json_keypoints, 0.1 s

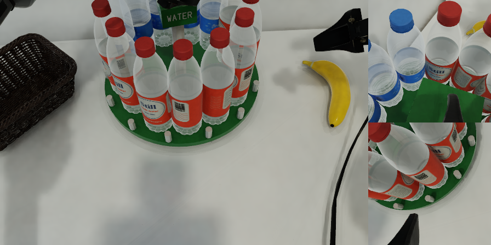R 349 -225 251, 43 52 -73, 43 -83 -34, 100. L 446 18 283, 38 -67 -64, -85 -52 4, 51. Camera -8 10 587, 54 3 -84, -1 -100 -4
{"right": {"points": [297.0, -287.4, 339.4, 322.9, -174.6, 271.6, 374.9, -274.6, 230.9]}, "left": {"points": [400.2, 98.3, 360.2, 415.2, -0.8, 285.1, 476.0, 36.6, 281.9]}}

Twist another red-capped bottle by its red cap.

{"right": {"points": [297.1, -287.4, 339.4, 322.8, -174.5, 271.6, 374.9, -274.4, 230.9]}, "left": {"points": [360.3, 70.7, 361.5, 393.0, -20.1, 282.8, 443.2, 24.2, 281.0]}}
